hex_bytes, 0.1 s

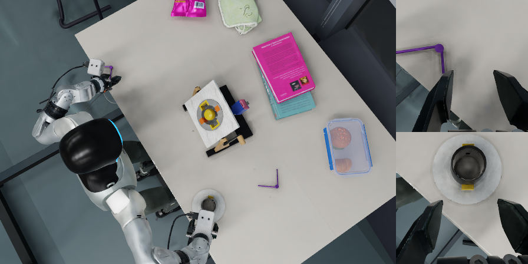R 22 1170 -26, 13 86 49, 97 0 -25, 62. L -316 1176 498, 41 68 61, 91 -29 -29, 46. Camera 1229, 0 97 24, 100 0 0

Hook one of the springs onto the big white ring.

80080080080080080041E80D7C47F58428097FE73A
